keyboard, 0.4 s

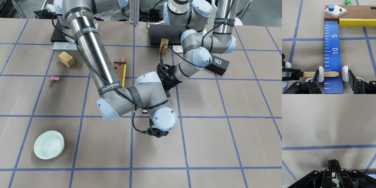R 102 772 370, 1 85 52, -100 1 0, 12. L 106 757 461, -50 86 0, 0 0 100, 61. Camera 803, 4 86 51, 100 -5 0

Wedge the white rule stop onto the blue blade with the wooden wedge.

R> a1 w8 x12 L> x40
